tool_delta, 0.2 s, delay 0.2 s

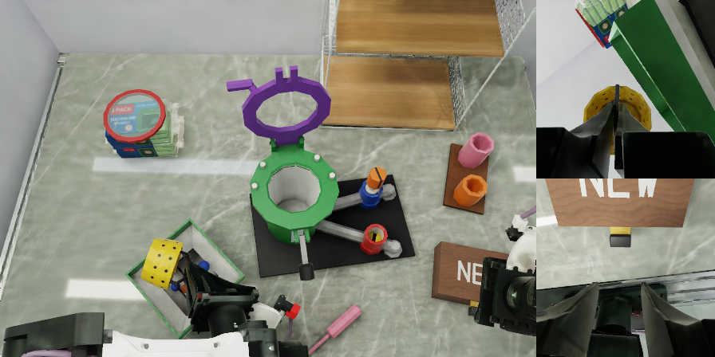R 345 762 110, 5 97 23, 98 0 -20, 44. L -141 732 178, -28 40 87, -33 81 -48, 5. Camera 869, -3 90 43, 100 3 0

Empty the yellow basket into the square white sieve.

R500500500500500500501 L499490493510494511495
